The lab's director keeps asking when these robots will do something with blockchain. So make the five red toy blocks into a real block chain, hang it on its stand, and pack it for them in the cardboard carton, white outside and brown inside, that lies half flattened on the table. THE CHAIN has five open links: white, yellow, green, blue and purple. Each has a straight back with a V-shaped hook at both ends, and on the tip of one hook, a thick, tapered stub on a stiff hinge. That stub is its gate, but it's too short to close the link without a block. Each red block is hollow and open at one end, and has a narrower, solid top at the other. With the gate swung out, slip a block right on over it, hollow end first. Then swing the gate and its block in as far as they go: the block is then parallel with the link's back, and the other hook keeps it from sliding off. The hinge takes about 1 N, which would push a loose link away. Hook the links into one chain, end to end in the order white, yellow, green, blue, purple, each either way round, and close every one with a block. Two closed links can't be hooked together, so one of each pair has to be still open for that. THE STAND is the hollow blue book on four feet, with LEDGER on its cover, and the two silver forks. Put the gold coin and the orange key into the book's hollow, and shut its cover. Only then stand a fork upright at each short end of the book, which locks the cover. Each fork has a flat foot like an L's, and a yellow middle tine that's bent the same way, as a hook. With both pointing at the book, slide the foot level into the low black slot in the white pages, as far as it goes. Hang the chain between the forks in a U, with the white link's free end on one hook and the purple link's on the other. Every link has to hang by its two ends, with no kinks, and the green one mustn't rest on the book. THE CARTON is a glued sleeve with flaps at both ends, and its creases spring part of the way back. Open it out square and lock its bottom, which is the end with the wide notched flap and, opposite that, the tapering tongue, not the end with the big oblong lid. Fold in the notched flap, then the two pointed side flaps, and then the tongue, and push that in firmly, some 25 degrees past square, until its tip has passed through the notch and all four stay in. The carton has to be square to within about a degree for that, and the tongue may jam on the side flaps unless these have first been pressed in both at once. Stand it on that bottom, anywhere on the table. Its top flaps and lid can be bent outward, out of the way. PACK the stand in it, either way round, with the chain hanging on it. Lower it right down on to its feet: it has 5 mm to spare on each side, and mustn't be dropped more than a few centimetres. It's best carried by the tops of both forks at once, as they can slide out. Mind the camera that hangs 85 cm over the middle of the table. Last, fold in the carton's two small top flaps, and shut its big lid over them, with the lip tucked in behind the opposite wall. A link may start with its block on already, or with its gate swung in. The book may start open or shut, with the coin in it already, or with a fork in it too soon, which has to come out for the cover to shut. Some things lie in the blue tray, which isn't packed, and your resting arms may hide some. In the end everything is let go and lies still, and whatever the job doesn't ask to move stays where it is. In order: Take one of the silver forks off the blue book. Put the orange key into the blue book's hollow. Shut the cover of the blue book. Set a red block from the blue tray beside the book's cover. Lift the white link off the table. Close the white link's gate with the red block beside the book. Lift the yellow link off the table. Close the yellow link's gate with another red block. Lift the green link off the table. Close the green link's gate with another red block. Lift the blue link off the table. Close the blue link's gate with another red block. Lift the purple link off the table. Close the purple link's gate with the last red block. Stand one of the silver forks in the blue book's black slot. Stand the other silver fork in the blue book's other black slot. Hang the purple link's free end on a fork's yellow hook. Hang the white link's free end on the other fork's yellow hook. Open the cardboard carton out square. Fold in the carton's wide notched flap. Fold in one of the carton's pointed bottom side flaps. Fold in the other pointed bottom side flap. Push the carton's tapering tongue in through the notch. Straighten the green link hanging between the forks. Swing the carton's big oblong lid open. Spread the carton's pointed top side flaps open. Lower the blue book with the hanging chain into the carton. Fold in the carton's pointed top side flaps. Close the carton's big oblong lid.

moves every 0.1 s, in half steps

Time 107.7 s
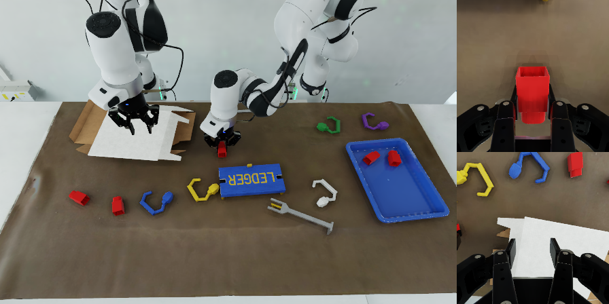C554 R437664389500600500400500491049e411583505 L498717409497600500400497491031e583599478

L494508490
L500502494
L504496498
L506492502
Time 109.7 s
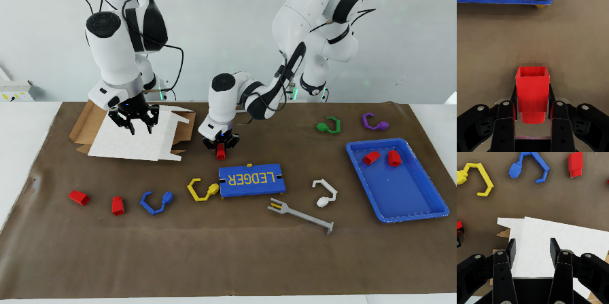C554 R437664389500600500400500491049e411583505 L497717408497600500400497491031e582600477

L504496504
L504498504
L504500504
L504500504500500500516
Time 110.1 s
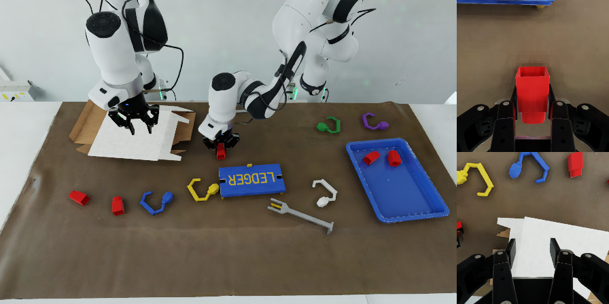C554 R437664389500600500400500491049e411583505 L497717408497600500400497491031e582600477

L504500504500500500516
L504500504500500500516
L504500504500500500510
L504502504
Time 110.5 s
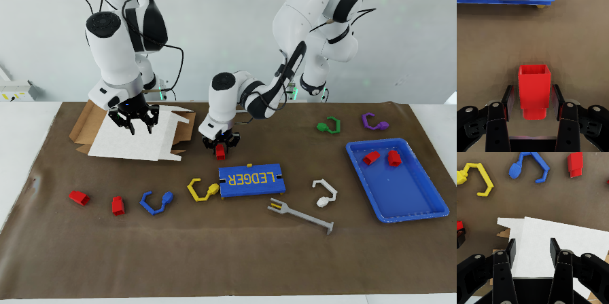C554 R437664389500600500400500491049e411583505 L498717408497600499400497491047e582600477

L502502502
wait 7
L500486500
L500472500
L504444498
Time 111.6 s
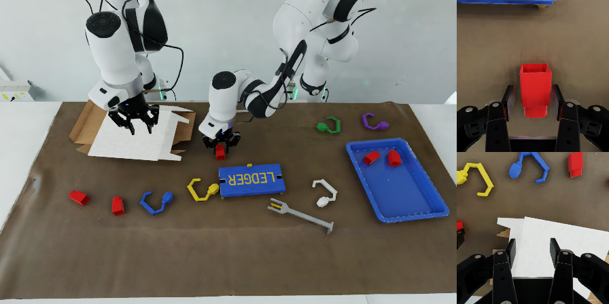C554 R437664389500600500400500491049e411583505 L498716408497600499400497491047e583599478

L508422498
L528412492502496502480
L544412484502492502480
L564436474502490504481
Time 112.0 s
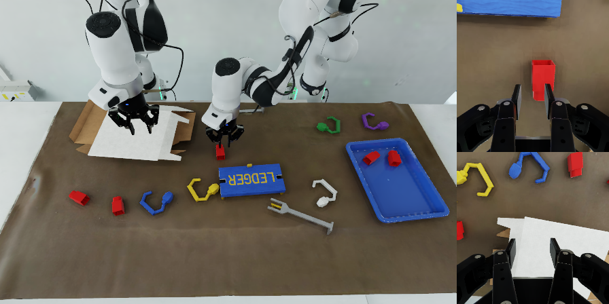C554 R437664389500600500400500491049e411583505 L502703406498600497401498488028e587595483

L580462470504488504500
L584484474504490506500
L588498476506490506500
L586500476504490506500
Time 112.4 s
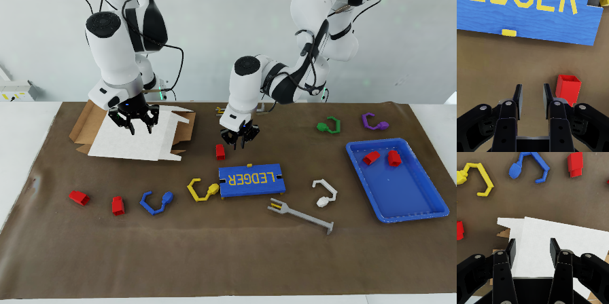C554 R437664389500600500400500491049e411583505 L516700401499600497402498480027e592592486

L584500474502490508500
L560500480500494508500
L560500480500494508500
L562500478500494508500
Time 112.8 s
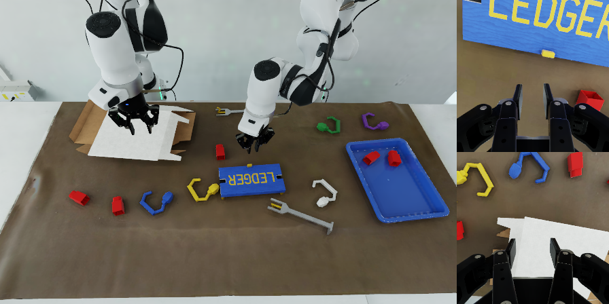C554 R437664389500600500400500491049e411583505 L528700397499600498404498473027e596591488

L572502472500492510500
L558500476498494510500
L562500474498494510500
L564500474498492508500
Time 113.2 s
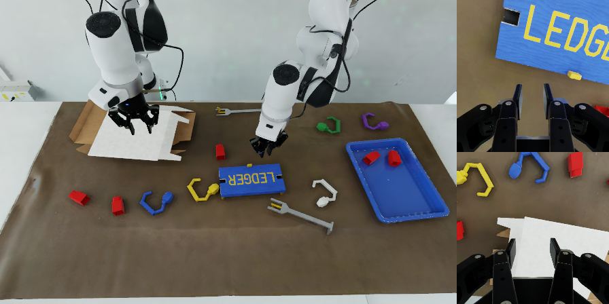C554 R437664389500600500400500491049e411583505 L539700393497600497406497467027e599590489

L572500470498492508500
L556500474498494508500
L558500474498494508500
L562500472498494508500
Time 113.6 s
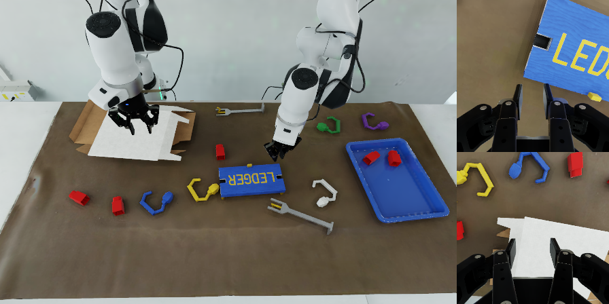C554 R437664389500600500400500491049e411583505 L550700389497600497408496461027e601589490

L572498468498492510500
L558498472498494510500
L560498472498494508500
L562500470498494508500
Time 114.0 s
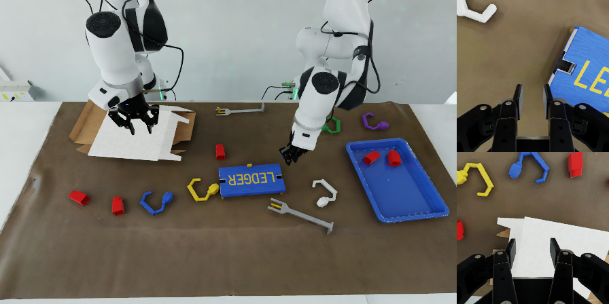C554 R437664389500600500400500491049e411583505 L561701385496600497410495456027e603589490

L570500466498492508500
L556500472498494508500
L560500470496494508500
L562500468496494508500
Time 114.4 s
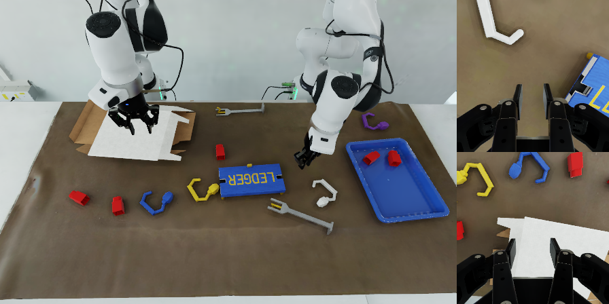C554 R437664389500600500400500491049e411583505 L572701381495600496413494450027e605589490

L570500464496492508500
L556500468496494508500
L558502466496494508500
L554502466496494508500
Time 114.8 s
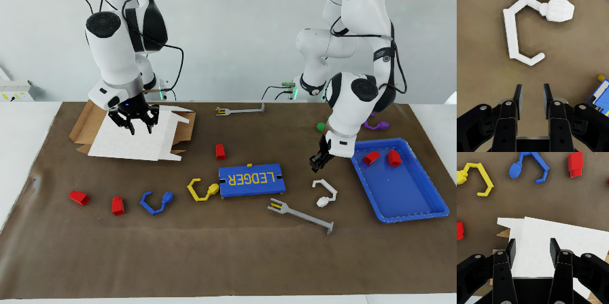C554 R437664389500600500400500491049e411583505 L583700377494600495417492445027e607589489

L552502464498496508500
L548504464498496508500
L528504468498500506500
L520504468498500506500
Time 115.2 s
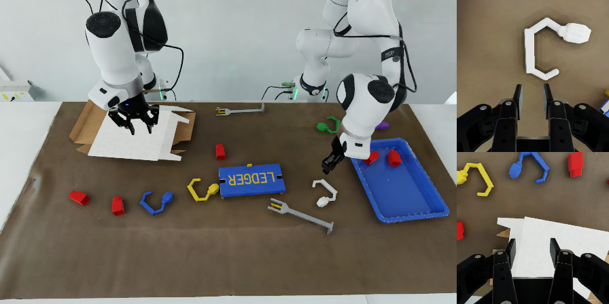C554 R437664389500600500400500491049e411583505 L592700376493600495419491441027e609589489

L514504466498500506500
L514504466498500506500
L516506464498502506500
L514506464498502506500
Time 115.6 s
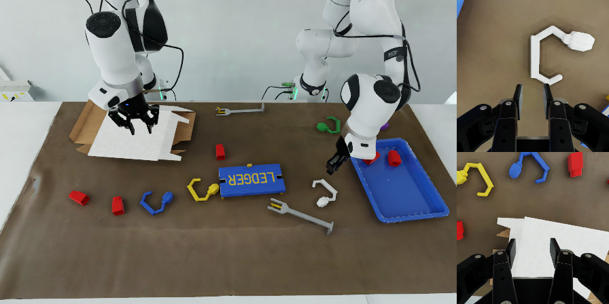C554 R437664389500600500400500491049e411583505 L595700375493600494421491440027e609589489

L512508464498502506500
L512508464
L512510464
L506510464
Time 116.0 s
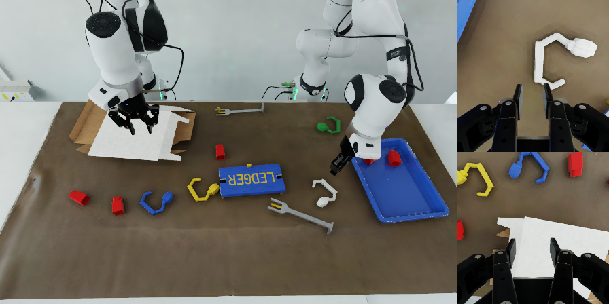C554 R437664389500600500400500491049e411583505 L597699374492600494422490439027e610589489

L500512466
L496512468
L494512468
L494512468
L494512468
L494512468
L494512468
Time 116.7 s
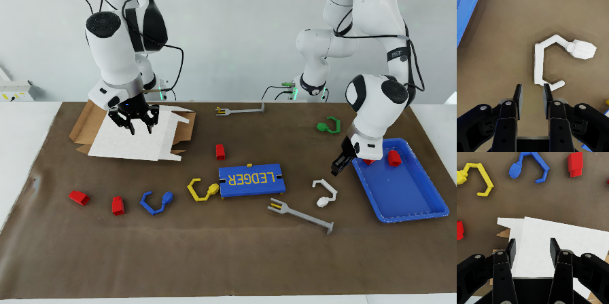C554 R437664389500600500400500491049e411583505 L598699373491599494421489439027e610589488

L496512472
L496510478
L496506486
L496500494
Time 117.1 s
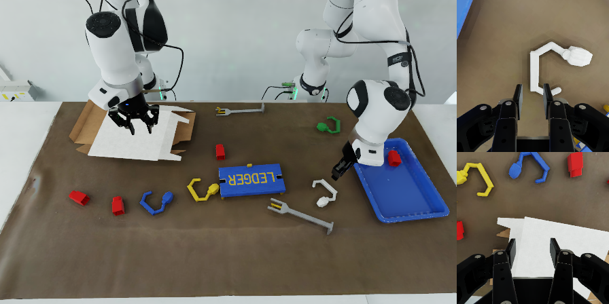C554 R437664389500600500400500491049e411583505 L598701370491599494421489440027e609590485

L496498498
L496496500
L496496502
L496496502
L496496502
L496496502
L494496502
L496496502
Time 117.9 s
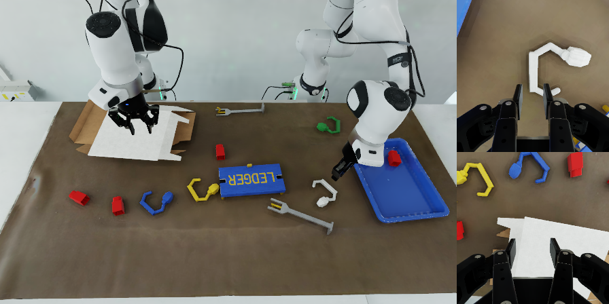C554 R437664389500600500400500491049e411583505 L598701370490599494421489440027e609590484

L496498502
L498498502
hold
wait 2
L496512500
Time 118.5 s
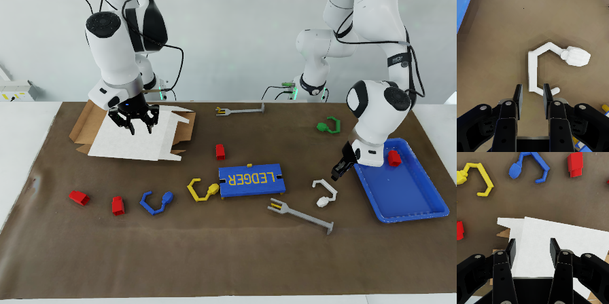C554 R437664389500600500400500491049e411583505 L597701370490599494421488440027e609590484

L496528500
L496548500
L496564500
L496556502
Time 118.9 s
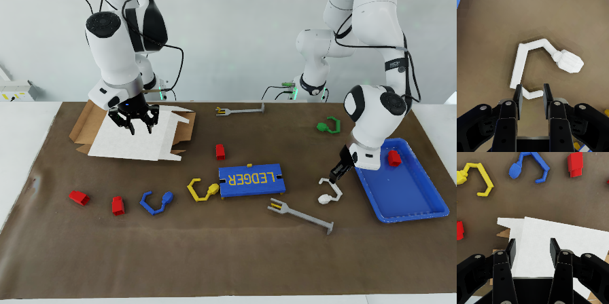C554 R437664389500600500400500491049e411583505 L597706369490599493421488440027e609591482

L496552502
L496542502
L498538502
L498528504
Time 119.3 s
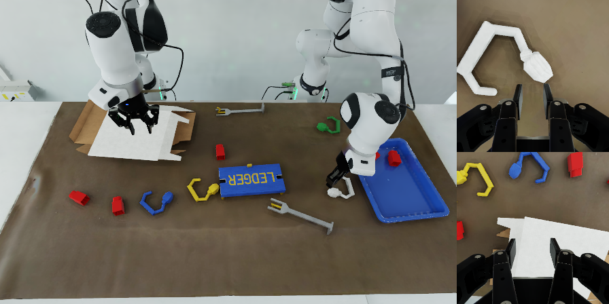C554 R437664389500600500400500491049e411583505 L596712368490599494421488440027e609593478

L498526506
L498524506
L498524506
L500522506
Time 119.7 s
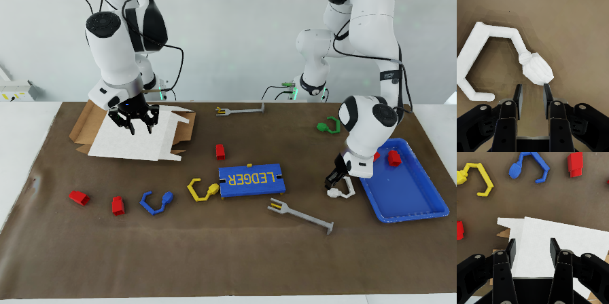C554 R437664389500600500400500491049e411583505 L596714368490599493421488440027e608593477

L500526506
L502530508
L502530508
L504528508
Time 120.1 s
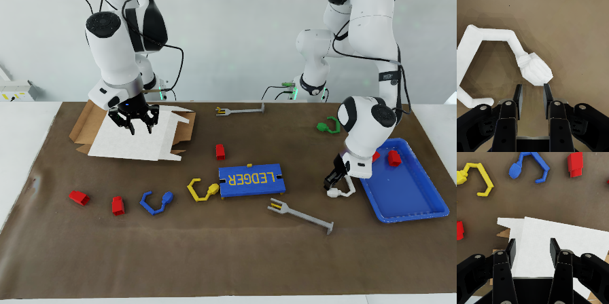C554 R437664389500600500400500491049e411583505 L595715368489599493421487441027e608594477

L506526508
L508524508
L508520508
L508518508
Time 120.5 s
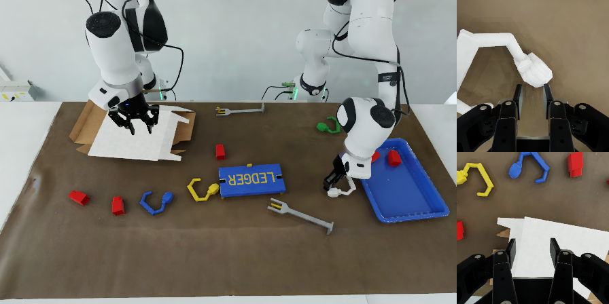C554 R437664389500600500400500491049e411583505 L595716368489599493421487441027e608594476

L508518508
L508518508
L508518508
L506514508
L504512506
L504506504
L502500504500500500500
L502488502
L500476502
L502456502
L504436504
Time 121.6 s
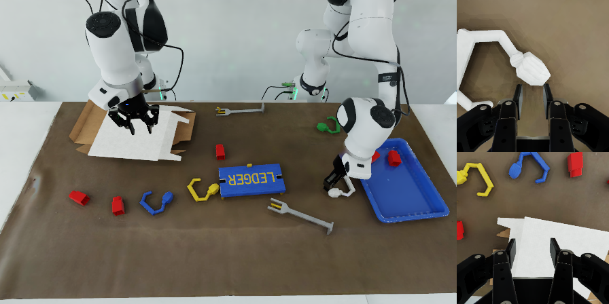C554 R437664389500600500400500491049e411583505 L595716367489599492421487441027e608594477

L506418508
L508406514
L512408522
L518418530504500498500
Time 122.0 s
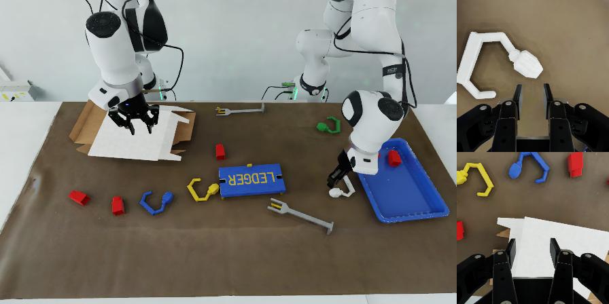C554 R437664389500600500400500491049e411583505 L596707367489599492421486440027e609592480

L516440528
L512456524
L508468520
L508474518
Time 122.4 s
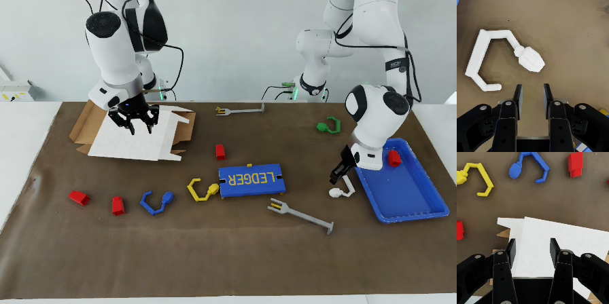C554 R437664389500600500400500491049e411583505 L596704368488599492421486440027e609591482

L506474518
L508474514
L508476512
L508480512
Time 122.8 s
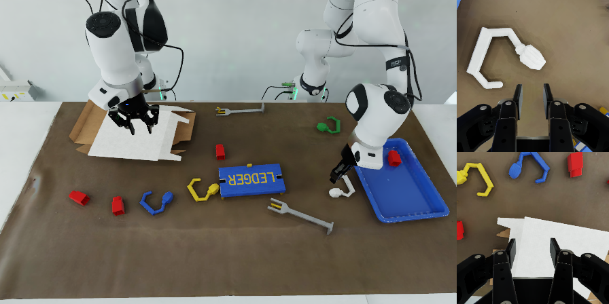C554 R437664389500600500400500491049e411583505 L597703368488599493421486440027e609591483

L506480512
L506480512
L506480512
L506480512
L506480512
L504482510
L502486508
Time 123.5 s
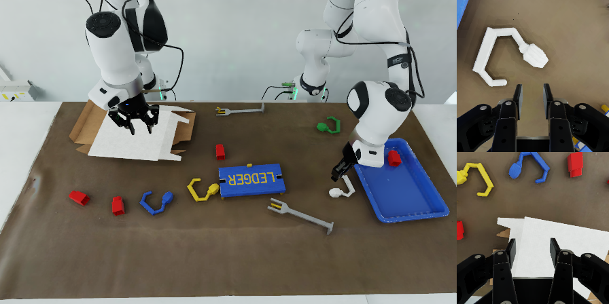C554 R437664389500600500400500491049e411583505 L598701369489599493420487441027e610590484

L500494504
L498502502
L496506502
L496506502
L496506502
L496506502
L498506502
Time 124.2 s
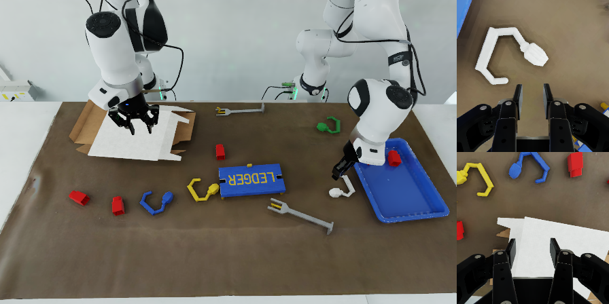C554 R437664389500600500400500491049e411583505 L598700370490599493420488441027e610590485

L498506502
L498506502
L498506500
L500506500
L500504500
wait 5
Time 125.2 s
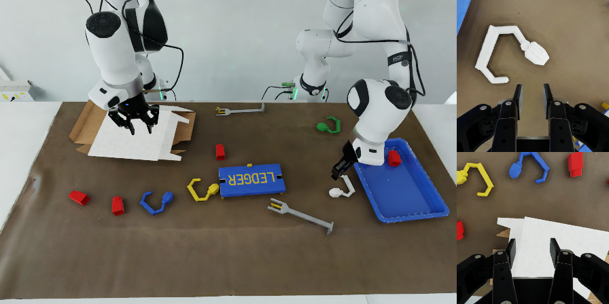C554 R437664389500600500400500491049e411583505 L597701370490599494420488441027e610590485

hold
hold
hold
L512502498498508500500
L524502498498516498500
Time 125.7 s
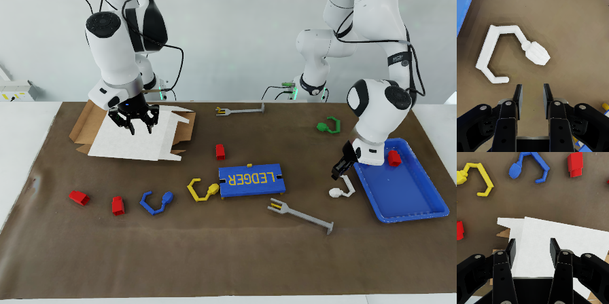C554 R437664389500600500400500491049e411583505 L598701370490599494420488441027e610590485

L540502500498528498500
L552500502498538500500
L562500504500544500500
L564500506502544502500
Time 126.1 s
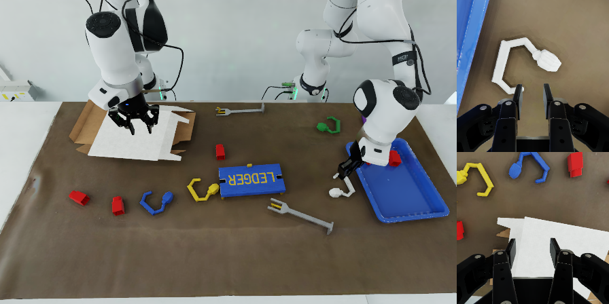C554 R437664389500600500400500491049e411583505 L605701371491599494412489454027e611590485

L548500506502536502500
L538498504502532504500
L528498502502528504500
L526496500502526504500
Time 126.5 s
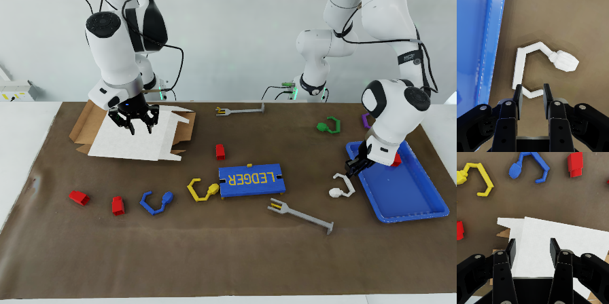C554 R437664389500600500400500491049e411583505 L612702372491600496406491467027e612590485

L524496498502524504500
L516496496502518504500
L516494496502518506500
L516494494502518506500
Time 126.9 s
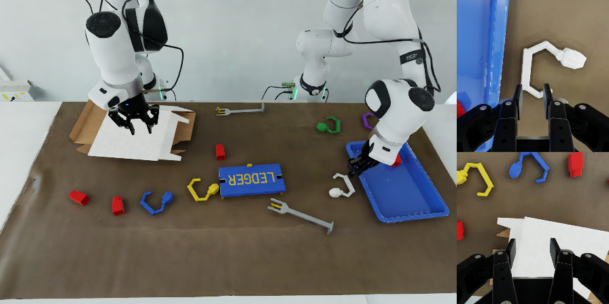C554 R437664389500600500400500491049e411583505 L614702373491600497404491474027e613590485

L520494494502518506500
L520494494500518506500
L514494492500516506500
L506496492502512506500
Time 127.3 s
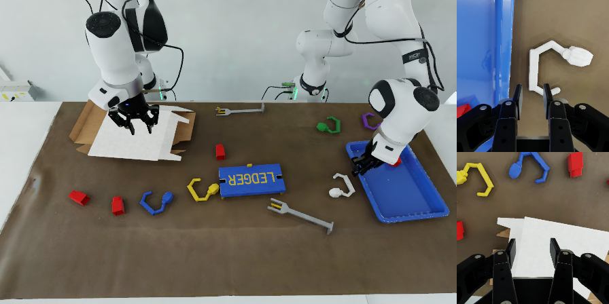C554 R437664389500600500400500491049e411583505 L617702373491600497403491479027e613590485

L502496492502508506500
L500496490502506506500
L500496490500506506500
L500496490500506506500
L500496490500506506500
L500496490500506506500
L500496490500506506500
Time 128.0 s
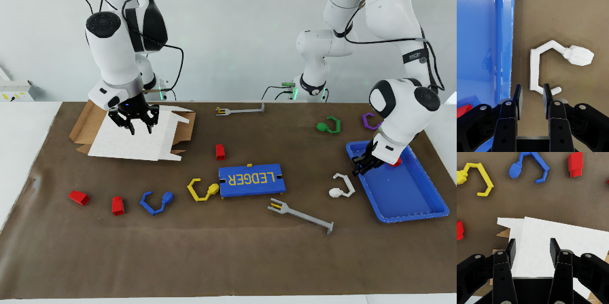C554 R437664389500600500400500491049e411583505 L618701373491600497402491481027e613590485

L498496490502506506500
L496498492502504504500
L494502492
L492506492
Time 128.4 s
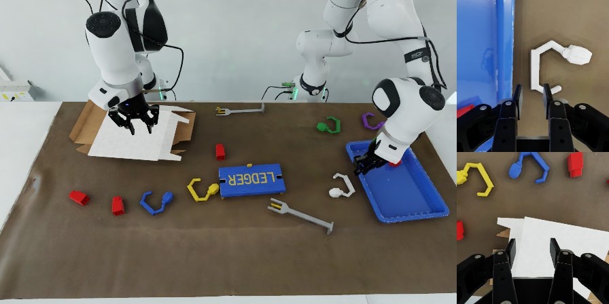C554 R437664389500600500400500491049e411583505 L618700373490599498402490482027e613590485

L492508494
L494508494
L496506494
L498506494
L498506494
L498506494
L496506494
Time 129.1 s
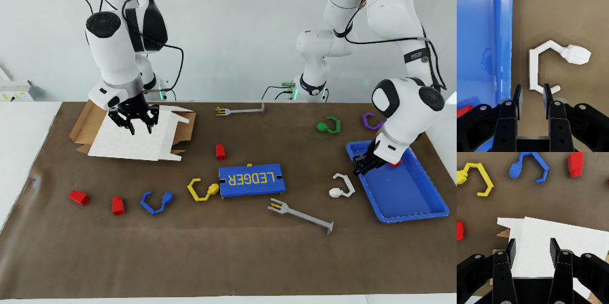C554 R437664389500600500400500491049e411583505 L618700372489599498402489482027e613590485

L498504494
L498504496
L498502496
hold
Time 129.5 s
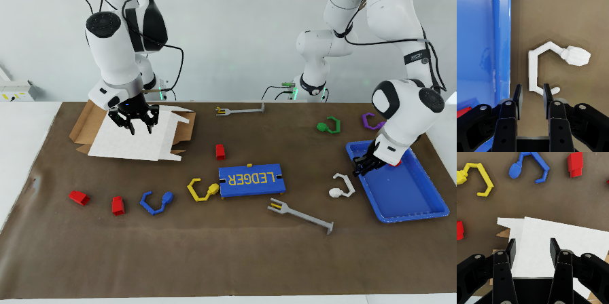C554 R437664389500600500400500491049e411583505 L617701372489599498402489482027e613590484

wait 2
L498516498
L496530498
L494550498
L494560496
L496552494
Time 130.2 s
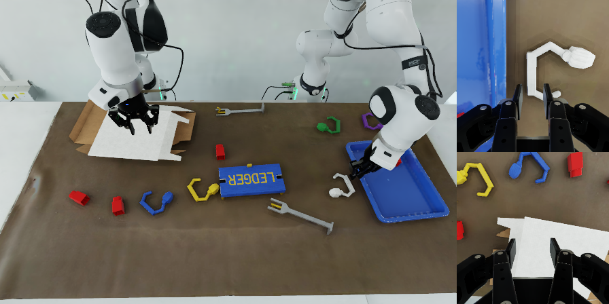C554 R437664389500600500400500491049e411583505 L616707372489599500402489483027e613592481

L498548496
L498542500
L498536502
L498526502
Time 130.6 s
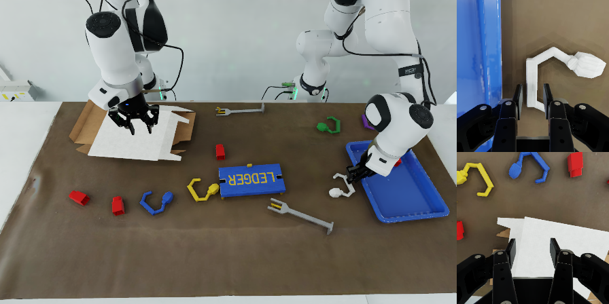C554 R437664389500600500400500491049e411583505 L616713371489599501402489482027e613593477

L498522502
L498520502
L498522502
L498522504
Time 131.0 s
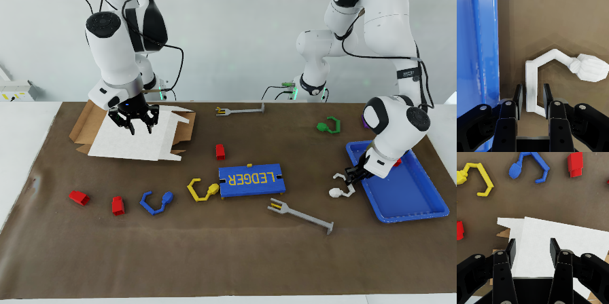C554 R437664389500600500400500491049e411583505 L616715371489599501402489482027e613594476

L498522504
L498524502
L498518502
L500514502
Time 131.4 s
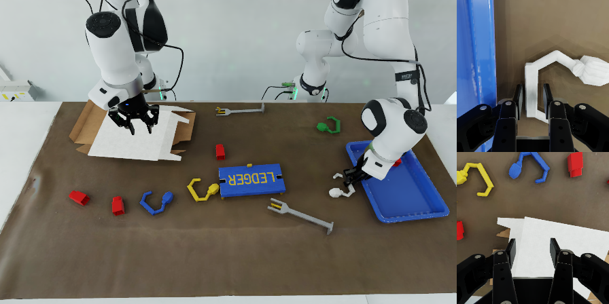C554 R437664389500600500400500491049e411583505 L615717371489599501402489482027e613595475

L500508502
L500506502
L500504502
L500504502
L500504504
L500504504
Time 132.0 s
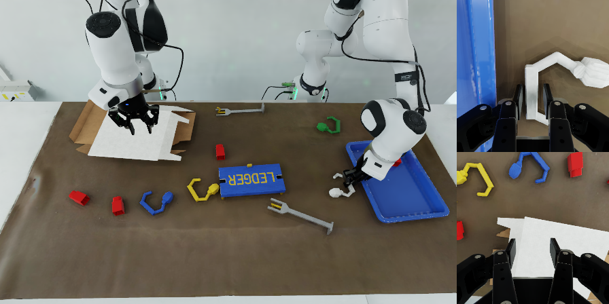C554 R437664389500600500400500491049e411583505 L615718371489599500402489482027e613595475

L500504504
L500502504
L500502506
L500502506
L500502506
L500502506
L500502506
